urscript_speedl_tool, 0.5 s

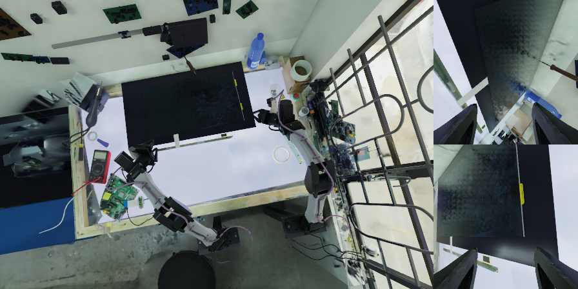R 207 1150 378, -67 62 40, 70 70 9, 51. L -305 1147 219, 26 59 77, -17 -75 64, 49. Camera 1252, 0 98 19, 100 0 0

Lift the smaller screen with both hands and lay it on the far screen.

speedl(in_tool([-0.005, -0.002, 0.000, 0.02, -0.02, 0.00]), a=5) # right
rq_move(111) # right
speedl(in_tool([0.001, 0.000, 0.000, 0.00, 0.00, 0.00]), a=5) # left
rq_move(113) # left
